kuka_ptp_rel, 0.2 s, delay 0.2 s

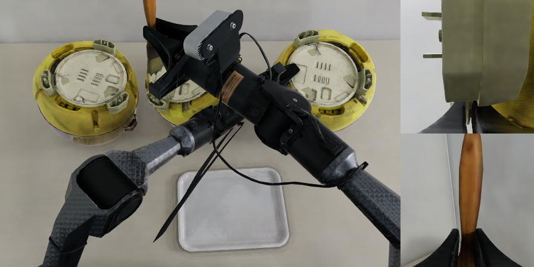R joints 42 89 -84 -59 -13 66, 353 74 471, 61 79 7, 79 -60 -11, 15. L joints -45 129 -93 19 -32 83, 452 -179 231, 60 -80 -3, 11 13 -99, 4. Camera -3 -11 863, 44 4 -90, 2 -100 -4

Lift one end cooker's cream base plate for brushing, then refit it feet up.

R: GRIP(0.0)
L: PTP_REL {A1 0.14, A2 -0.14, A3 -0.18, A4 0.80, A5 -0.07, A6 -0.93}
L: GRIP(0.0)
